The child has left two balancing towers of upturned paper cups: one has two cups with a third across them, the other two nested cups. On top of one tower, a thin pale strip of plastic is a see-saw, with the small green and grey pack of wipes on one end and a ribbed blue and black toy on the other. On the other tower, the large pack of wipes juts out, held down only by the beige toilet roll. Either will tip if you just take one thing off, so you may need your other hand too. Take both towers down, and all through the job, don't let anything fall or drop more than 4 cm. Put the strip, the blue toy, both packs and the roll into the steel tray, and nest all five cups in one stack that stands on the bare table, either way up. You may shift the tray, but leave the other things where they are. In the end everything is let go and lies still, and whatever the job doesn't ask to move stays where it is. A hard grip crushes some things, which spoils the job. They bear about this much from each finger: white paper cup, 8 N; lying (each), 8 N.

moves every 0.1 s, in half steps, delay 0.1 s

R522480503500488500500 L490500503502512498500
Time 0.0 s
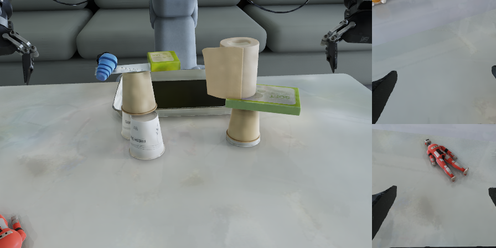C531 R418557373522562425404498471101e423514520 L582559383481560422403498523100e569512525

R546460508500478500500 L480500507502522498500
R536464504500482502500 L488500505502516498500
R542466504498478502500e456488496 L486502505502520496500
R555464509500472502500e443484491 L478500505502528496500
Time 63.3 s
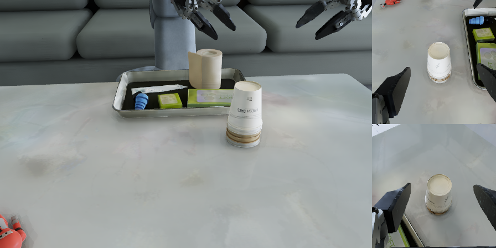C531 R522540401562566458446497416074e386477464 L561543397424565491486497599074e621466490

hold
hold
hold
hold
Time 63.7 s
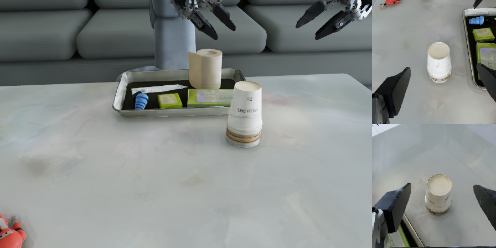C531 R522540401562566458446497416074e386477464 L561543397424565491486497599074e621466490

done
